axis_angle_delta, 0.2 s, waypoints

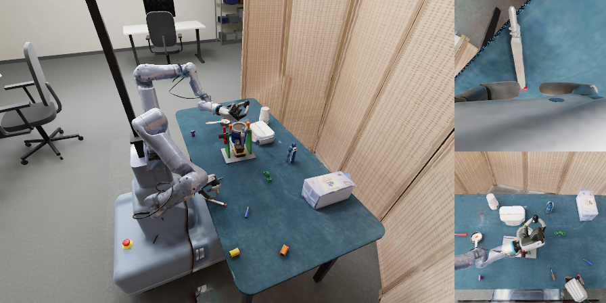R 216 -284 39, 37 -30 -88, 65 76 2, 21, tips -7 109 108, -24 131 133, -28 82 82, -48 88 81, -64 89 70. L 461 -28 352, 86 -1 51, 4 -100 -9, 23, tips -17 108 105, -2 129 134, 8 89 66, 27 85 67, 45 85 61. Camera 66 -923 873, 24 73 -65, 95 -32 -1

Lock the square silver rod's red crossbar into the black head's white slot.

right position: -0.5 -0.5 -0.2; rotation: -0.76 -0.36 0.55 0.9; gripper: 2.9; thumb: 0.0 0.0 0.0; index: 0.0 0.0 0.0
left position: 0.3 -0.6 0.4; rotation: 0.43 -0.70 -0.57 1.8; gripper: 0.0; thumb: 0.0 0.0 0.1; index: 0.0 0.0 0.0; ring: 0.0 0.0 0.0
